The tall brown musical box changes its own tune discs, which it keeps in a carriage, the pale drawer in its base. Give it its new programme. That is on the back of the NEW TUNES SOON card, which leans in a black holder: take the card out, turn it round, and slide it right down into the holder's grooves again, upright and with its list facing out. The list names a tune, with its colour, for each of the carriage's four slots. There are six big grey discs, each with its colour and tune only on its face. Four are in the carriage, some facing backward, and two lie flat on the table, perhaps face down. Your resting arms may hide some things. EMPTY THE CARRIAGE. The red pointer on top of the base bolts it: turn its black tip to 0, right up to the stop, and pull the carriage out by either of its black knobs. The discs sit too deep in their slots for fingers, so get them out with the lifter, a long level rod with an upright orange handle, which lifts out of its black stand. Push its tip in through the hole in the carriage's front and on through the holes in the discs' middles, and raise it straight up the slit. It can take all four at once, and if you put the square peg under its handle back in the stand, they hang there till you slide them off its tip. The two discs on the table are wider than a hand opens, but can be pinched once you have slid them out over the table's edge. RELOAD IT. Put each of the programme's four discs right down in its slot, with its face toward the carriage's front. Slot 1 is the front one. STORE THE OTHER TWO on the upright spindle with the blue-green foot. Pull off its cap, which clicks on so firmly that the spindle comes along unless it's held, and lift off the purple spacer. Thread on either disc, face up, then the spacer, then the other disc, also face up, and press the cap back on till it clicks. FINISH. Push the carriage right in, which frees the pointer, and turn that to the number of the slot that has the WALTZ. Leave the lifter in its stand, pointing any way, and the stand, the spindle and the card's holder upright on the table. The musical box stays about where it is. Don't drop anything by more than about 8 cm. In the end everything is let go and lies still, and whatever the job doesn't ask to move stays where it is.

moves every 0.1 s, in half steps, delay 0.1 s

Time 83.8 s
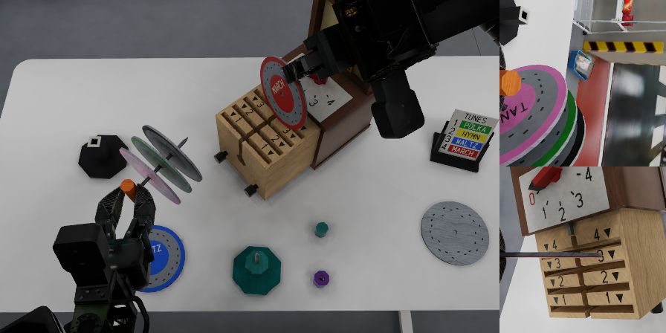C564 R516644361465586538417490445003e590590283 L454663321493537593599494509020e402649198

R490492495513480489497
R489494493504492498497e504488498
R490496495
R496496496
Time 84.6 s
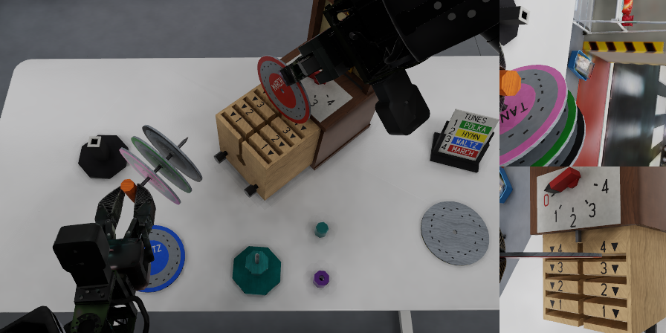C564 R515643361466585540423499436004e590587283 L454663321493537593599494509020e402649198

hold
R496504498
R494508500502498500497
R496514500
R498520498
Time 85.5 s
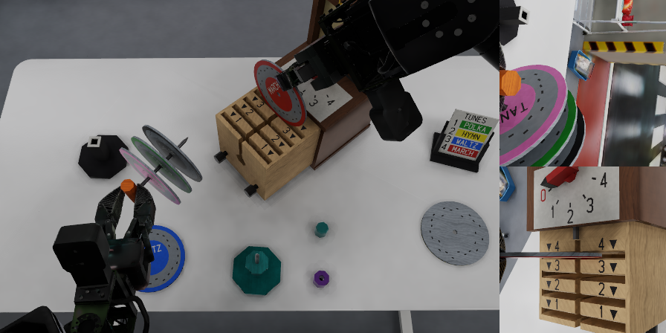C564 R514647361465584541424500435004e590589283 L454663321493537593599494509020e402649198

R502536498
R502546498
R502554496
R500556496
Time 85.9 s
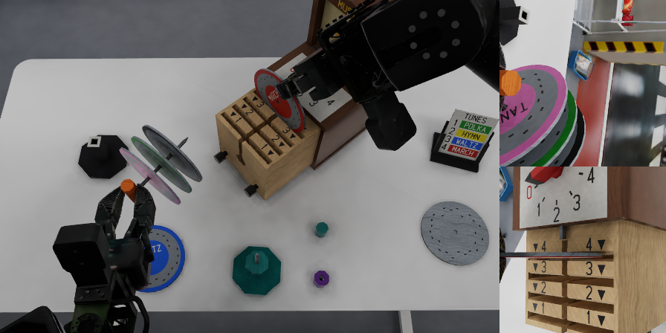C564 R514654361465584541424500435004e591591283 L454663321493537593599494509020e402649198

R500552496
R502546496
R502538496
R500534496
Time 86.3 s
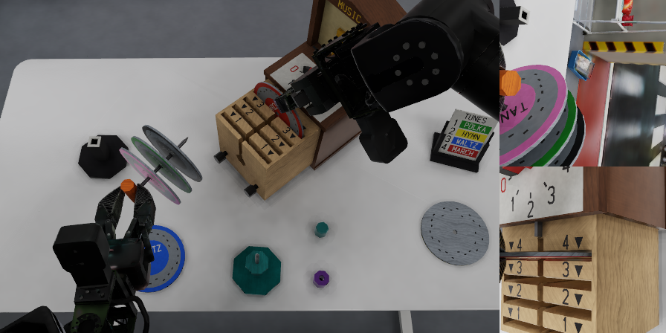C564 R514662361465585541424500435004e591595282 L454663321493537593599494509020e402649198

R500528498
R500526498
R500522498
R502522496
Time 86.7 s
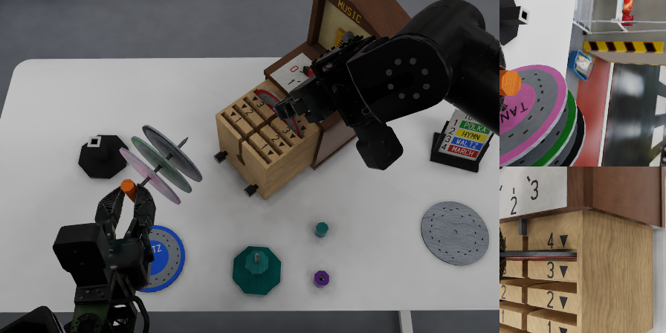C564 R514667361465585541424500435004e591598282 L454663321493537593599494509020e402649198

R500520498
R500520498
R500514498
R500514498
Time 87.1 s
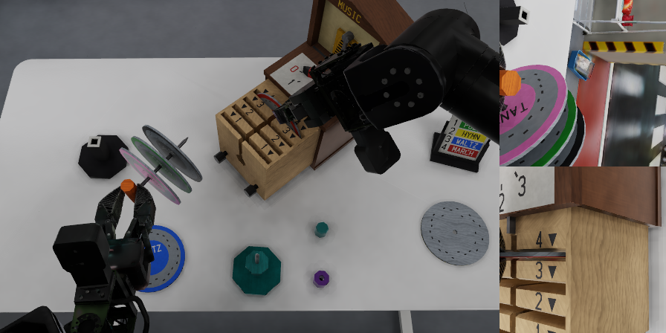C564 R514670361465585541424500435004e591599282 L454663321493537593599494509020e402649198

R500516498
R502516498
R500510498
R500504498
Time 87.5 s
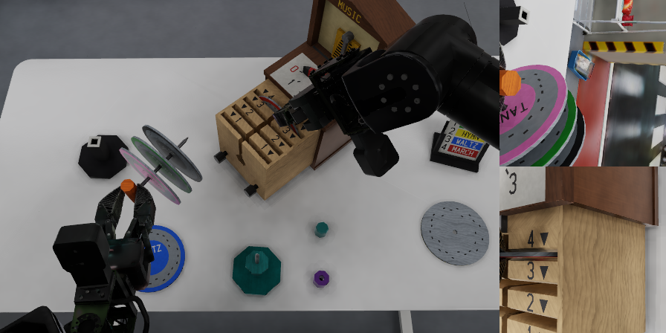C564 R514672361465585541424500435004e591600281 L454663321493537593599494509020e402649198

hold
R500504500
R500504500
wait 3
R502502500500502500514
R502502500500502500512
R502500502500500500510
R502498502
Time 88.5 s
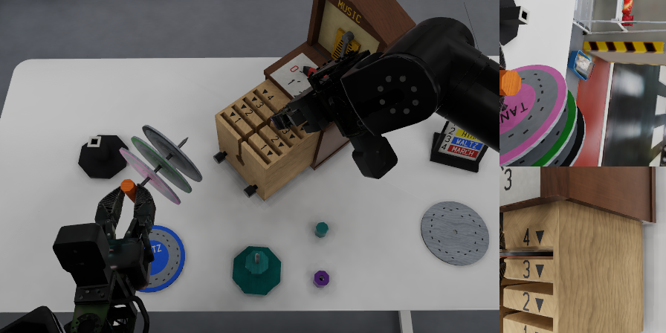C564 R514673360465585540424499435012e591600281 L454663321493537593599494509020e402649198

R504498504
R504498504
hold
R507468493
R513438485
R494430472
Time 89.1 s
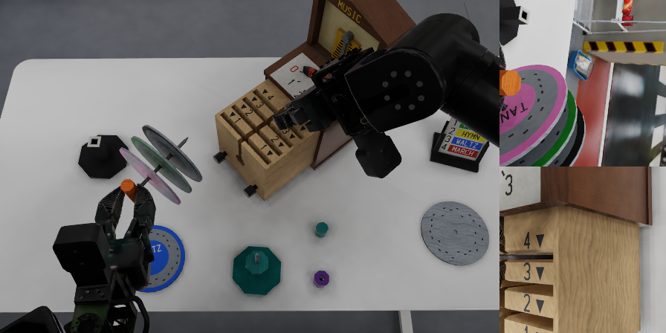C564 R516670359466585540423499436014e592599281 L454663321493537593599494509020e402649198

R475444458
R457468443
R451478444
R447484442504496504500
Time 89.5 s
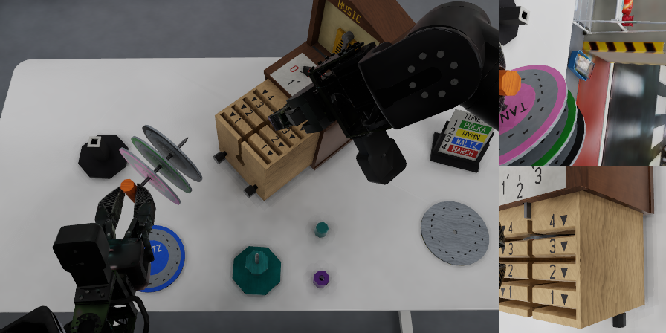C564 R512660352467585541423500437014e595597280 L454663321493537593599494509020e402649198

R447486440504494504500
R449488438509492507500
R449486440515490511500
R455490437515490513500
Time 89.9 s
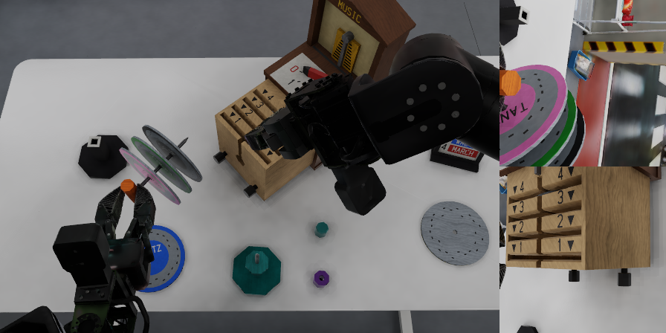C564 R502657342462581545424501435014e596600279 L454663321493537593599494509020e402649198

R457490441515490513500
R462490449515490513500
R464492453515488513500
R469492458515488513500e518536474
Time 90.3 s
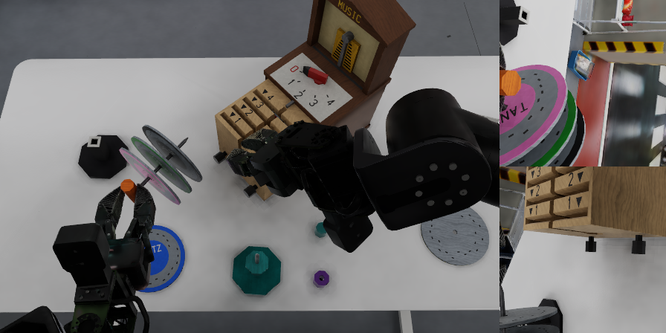C564 R495655333453572552428502431014e601605274 L454663321493537593599494509020e402649198

R473494460513490511500e516536475
R475494464513490513500
R477494468515490513500
R484496471515490513500
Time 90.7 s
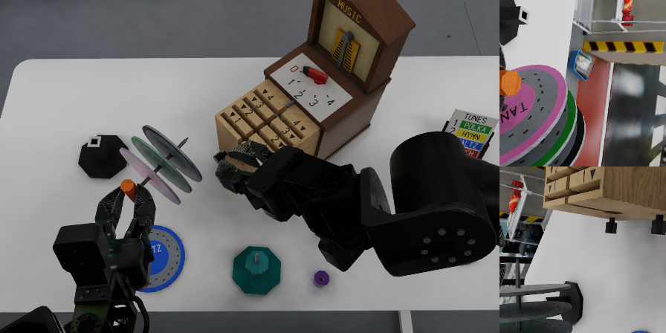C564 R490653328445561556431505427014e605611269 L454663321493537593599494509020e402649198

R482498471513490513500
R486502471511492509500
R486502471509492507500
R486500473504494506500
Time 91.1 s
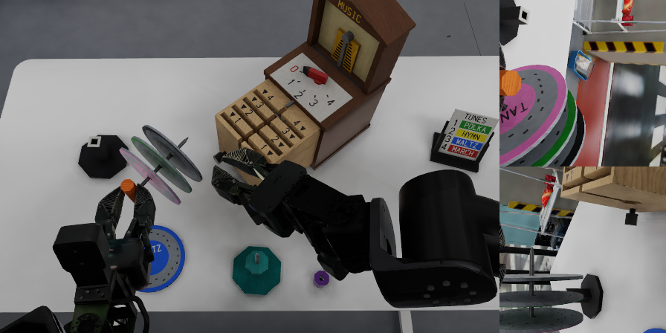C564 R488652326438551559434507425014e608614264 L454663321493537593599494509020e402649198

R486500475
R486496481
R484496481
R484496479
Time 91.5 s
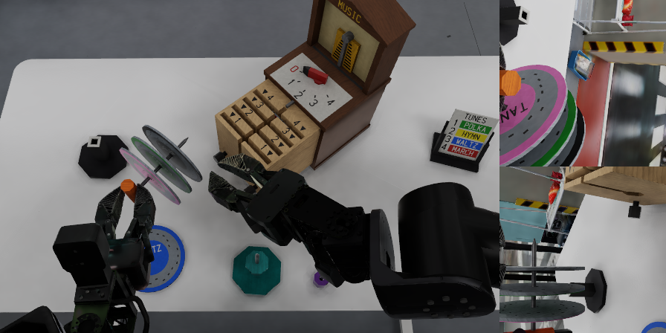C564 R487652324437549560435507425014e609615263 L454663321493537593599494509020e402649198

R486496479
R491498483
R493498487
R493498489
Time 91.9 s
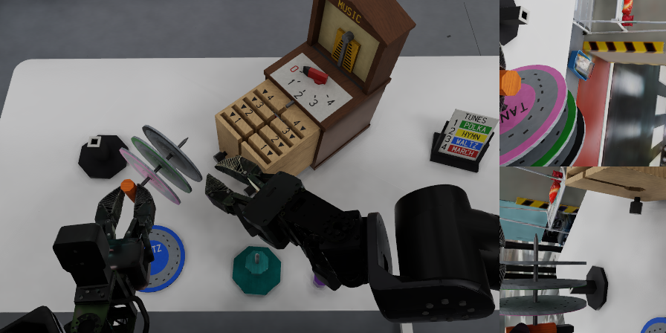C564 R486652322436549559435507424014e608616263 L454663321493537593599494509020e402649198

R493498489
R493498489
R495500490
R496500494
hold
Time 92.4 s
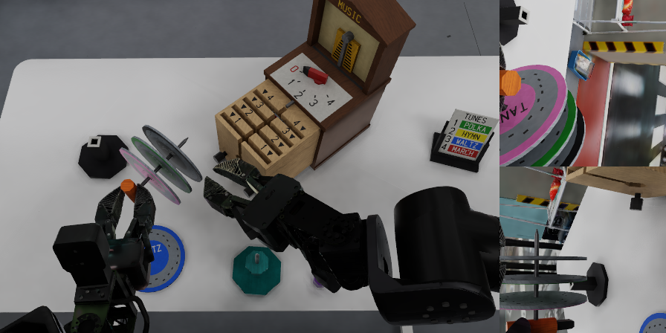C564 R485652321436549559436507424014e608616263 L454663321493537593599494509020e402649198

hold
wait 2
R493506509
R483514519498500500500
R482520528
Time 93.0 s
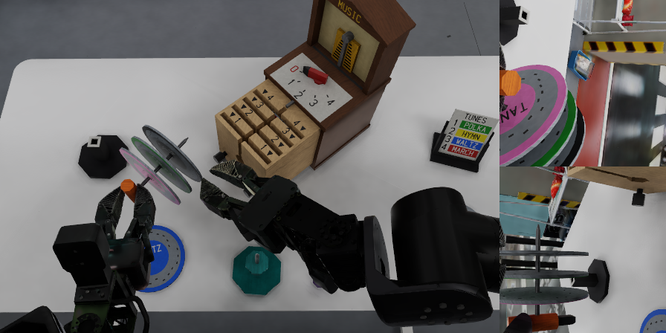C564 R483652321435549558436506423014e607616264 L454663321493537593599494509020e402649198

R488520529
R490516525
R492516523
R494514521
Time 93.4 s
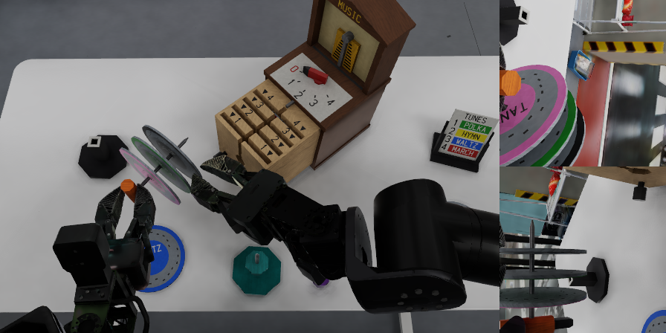C564 R480655324435549558437506423014e604618267 L454663321493537593599494509020e402649198

R493514519
R495512518
R495512518
R495512518
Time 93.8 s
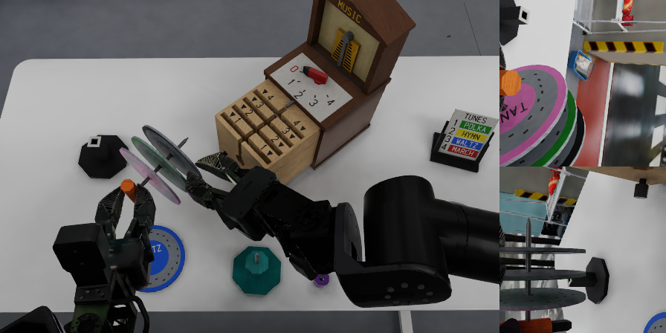C564 R478656326435549557437506423014e601619268 L454663321493537593599494509020e402649198

R495512518
R495514518
R497514518
R499510514
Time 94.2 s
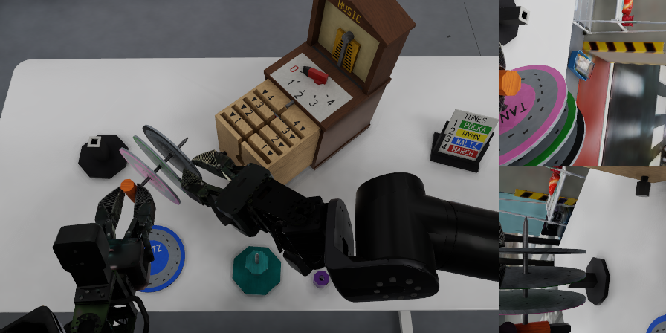C564 R476658328435549558437506423014e599620269 L454663321493537593599494509020e402649198

R503506512
R505506512
R507506511
R507506509
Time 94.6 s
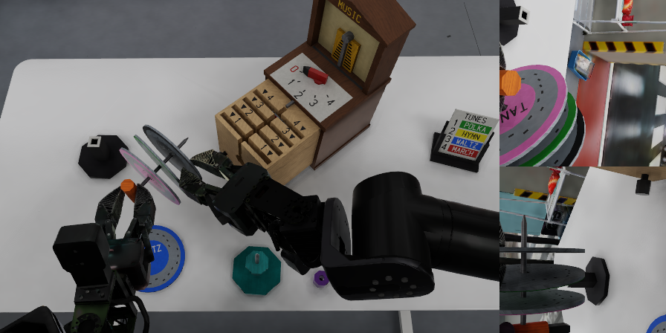C564 R475658328435549558437506423014e599620269 L454663321493537593599494509020e402649198

R504504506
R502504506
R502502504
hold
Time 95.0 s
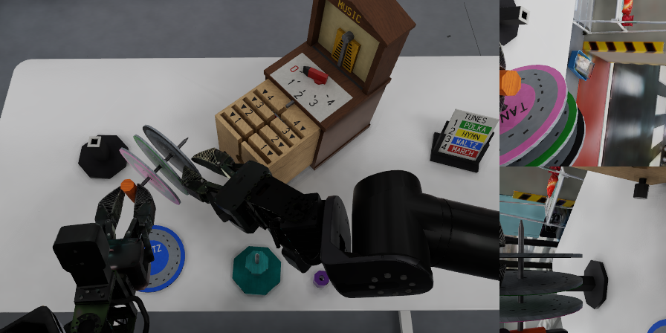C564 R476659329435550558436506423014e599620269 L454663321493537593599494509020e402649198

hold
hold
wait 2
R500500500500498500486
R500500500500498500486
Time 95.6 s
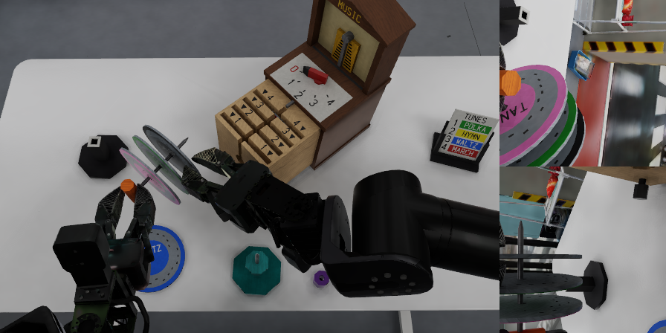C564 R476659329435550558436506423012e599620269 L454663321493537593599494509020e402649198

R502500502500500500491
hold
hold
hold
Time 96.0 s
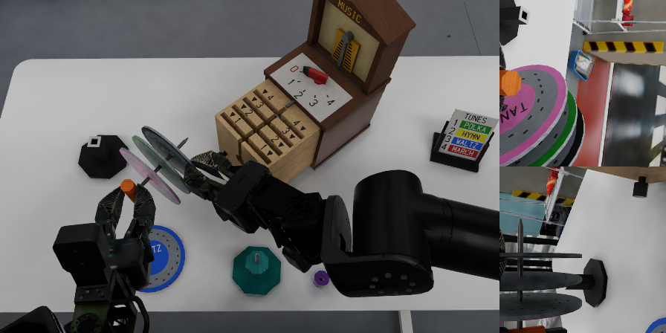C564 R476659329435550557437506423004e599620269 L454663321493537593599494510020e402649198

R516498519
R529496536
R540494549
R540494549
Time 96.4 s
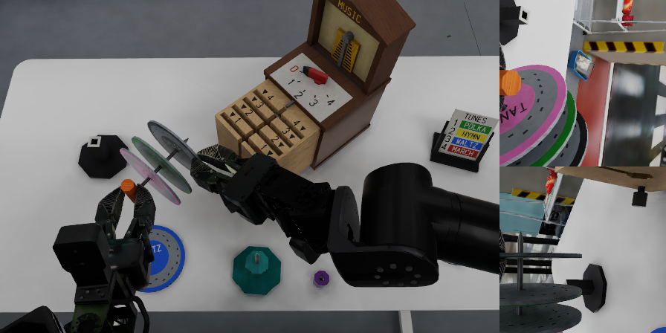C564 R479659333434550557437505422004e601619269 L454663321493537593599494509019e402649198

R538492547498504504497
R536492545496504506497
R537494537493508519497
R541496533488514529497
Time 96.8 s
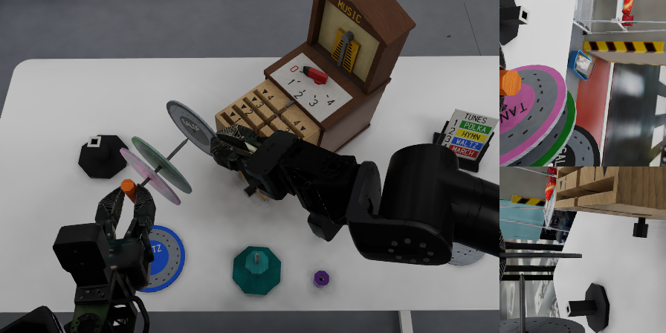C564 R486657341433548557435501424004e605617266 L454663321493537593599494509019e402649198

R544516499482516529497
R540526471484516529497
R528528448484512531497
R515526437483510533497
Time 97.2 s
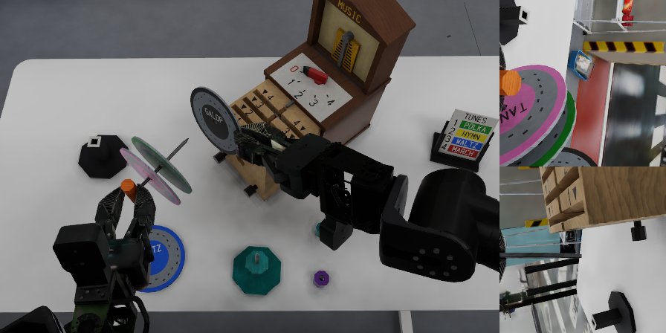C564 R495660342431539561429479433004e611620257 L454663321493537593599494509019e402649198

R513524439483510533497
R511524437482510531497
R511524437484512531497
R509522435485510533497
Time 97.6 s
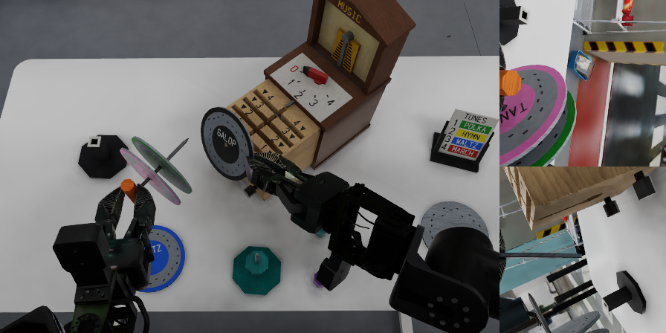C564 R499664333429529565430456443004e616624246 L454663321493537593599494509019e402649198

R507526431483510533497
R507524435483512533497
R503522432483510533497
R503522434483510533497
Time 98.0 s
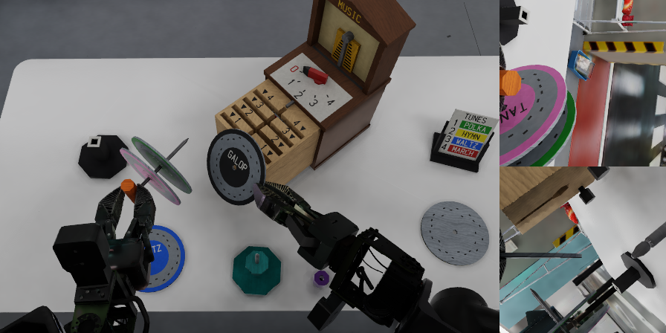C564 R503669323430520569438436455004e618629236 L454663321493537593599494509019e402649198

R503520436483510533497e496528444
R501520436483510533497e491530442
R501516440483512535497
R501516442483514535497
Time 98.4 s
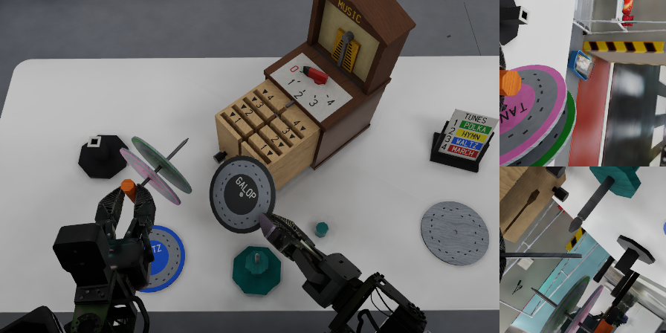C564 R505673312433512573451419468004e617633226 L454663321493537593599494509019e402649198

R500518446483514533497
R500520450483512533497
R501516460482512531497
R503516464482514531497
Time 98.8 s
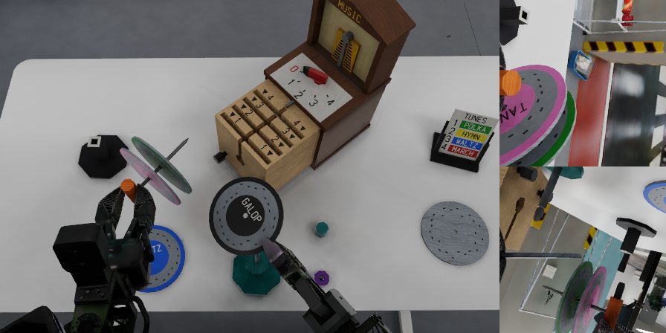C564 R507676303438505579470406482004e614638218 L454663321493537593599494509020e402649198

R501510468485514533497
R498510470485512533497
R500510476484512531497
R502506480486512529497
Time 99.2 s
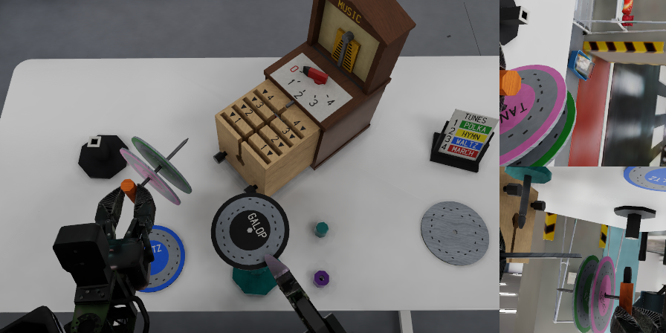C564 R507679297445501584491401495004e610642211 L454663321493537593599494509020e402649198

R501504482493508517497
R499502484498502506497
R501502486
R501506484
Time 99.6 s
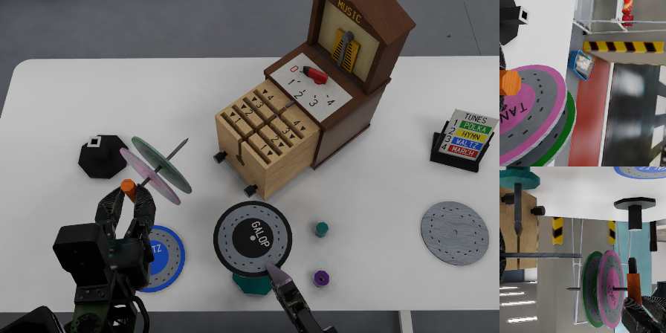C564 R508680294449499586501400499004e608643208 L454663321493537593599494509020e402649198

R501506482
R503506482
R501502490
R501504490
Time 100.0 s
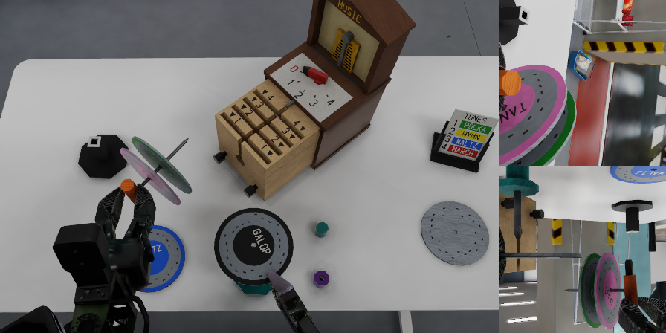C564 R508681291449499586501400500004e608643207 L454663321493537593599494509020e402649198

R501504488
R501504488
R500500494
hold
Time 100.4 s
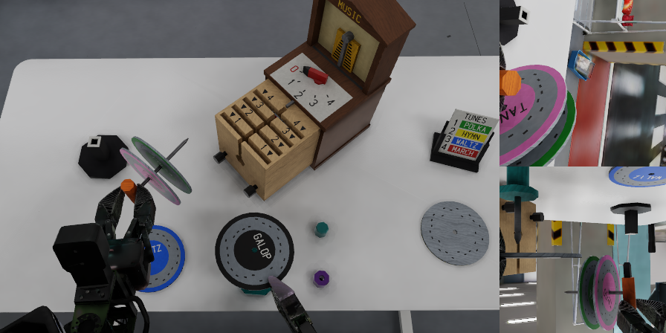C564 R509682290449499586501400500004e608643206 L454663321493537593599494509020e402649198

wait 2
R502504496500502498497
R506510496
R504516496
R502516498
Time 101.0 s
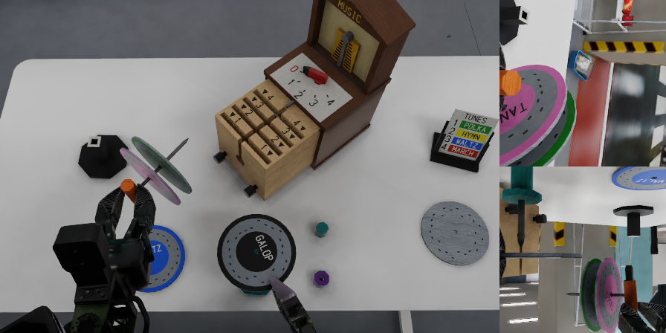C564 R510683289450500586500400500004e608643206 L454663321493537593599494509020e402649198

R498516498
R498516500
R498518502
R500520502
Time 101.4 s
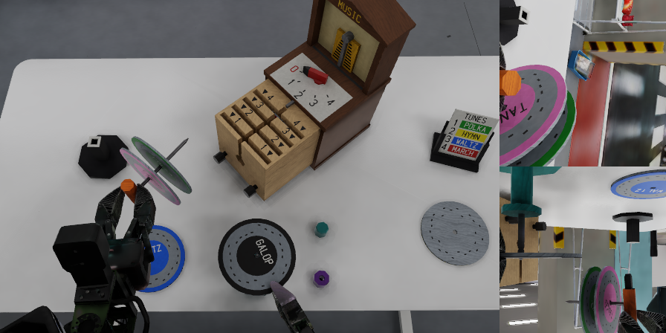C564 R510686289450500586500400500004e607644205 L454663321493537593599494509020e402649198

R500520504
R498520504
R498518504
R498516504
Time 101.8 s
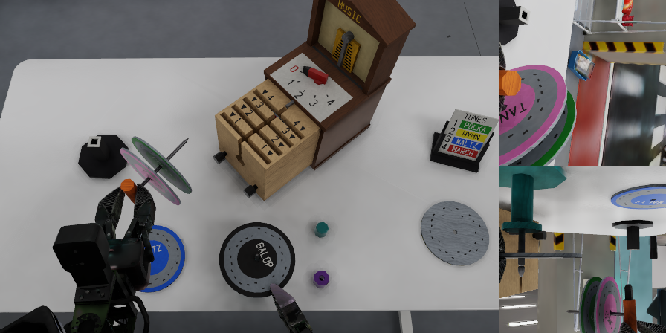C564 R510691289450500586500400500004e606645205 L454663321493537593599494509020e402649198

R498514504
R498512504
R500506504
R500508504
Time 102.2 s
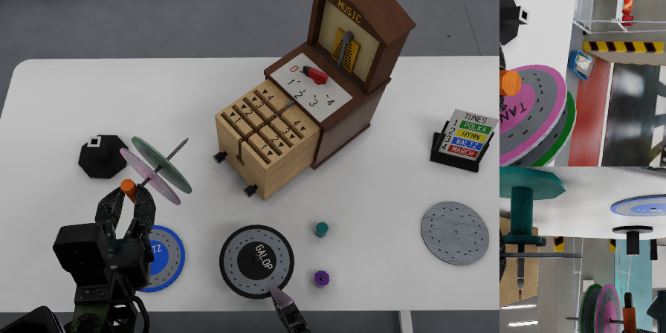C564 R510694289450500586499400500004e604646205 L454663321493537593599494509020e402649198

R498510504
R498506504
R498506504
R498510504
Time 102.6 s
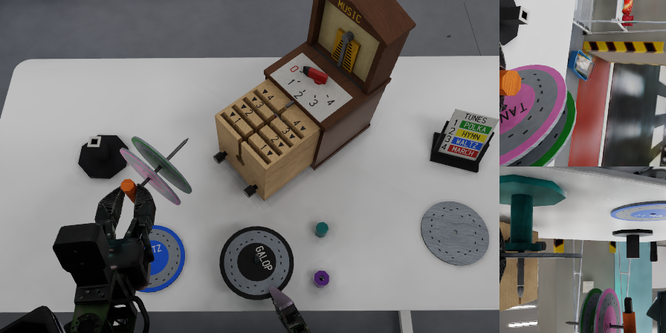C564 R510696289450500586499400500004e604647205 L454663321493537593599494509020e402649198

R498506504
hold
hold
hold
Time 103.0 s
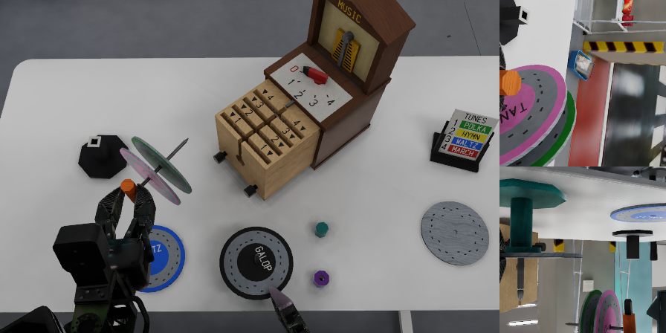C564 R509697289450500586500400500004e603647205 L454663321493537593599494509020e402649198

hold
R500500502502500500514
R500500502502500500512
R500500500500500500510
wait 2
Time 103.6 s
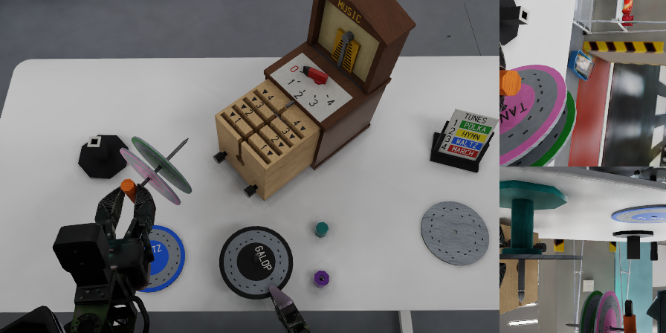C564 R509697289450500586500400499013e603647205 L454663321493537593599494509020e402649198

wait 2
R514498477
R528498452
R536502451496502502500
R535504465491502507500
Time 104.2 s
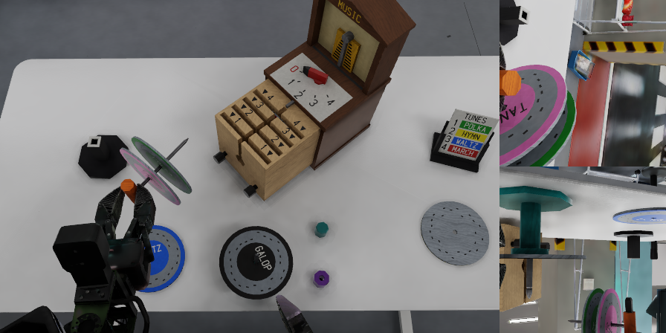C564 R513697284450500586500400499014e605645204 L454663321493537593599494509020e402649198

R539506491481504516500
R545508508476504524500
R545504516474506526500
R543504515472506524500
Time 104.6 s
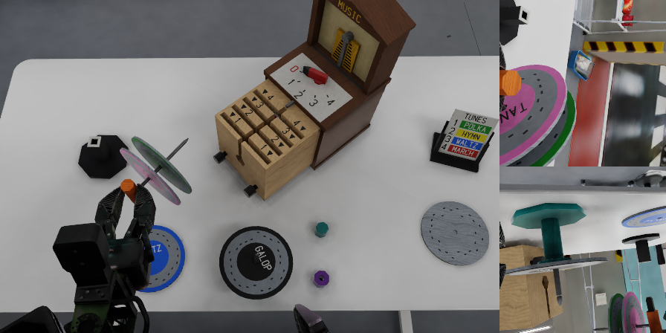C564 R522700282452507587512402514014e611639203 L454663321493537593599494509020e402649198

R535502511472506524500
R533502511474506524500
R527500512474506526500
R525500510474506526500
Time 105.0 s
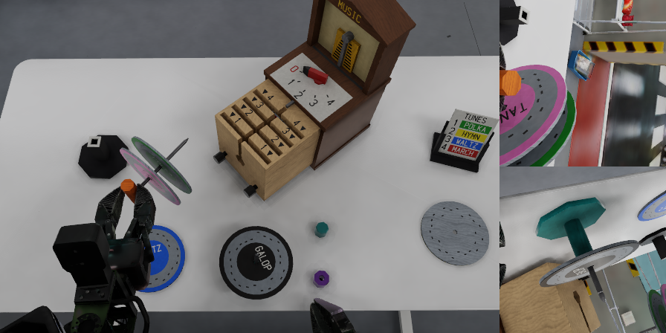C564 R529703284454517587530411533014e617633205 L454663321493537593599494509020e402649198

R521498508472504524500
R519500507472504524500
R515498507474506524500
R512500505472506524500
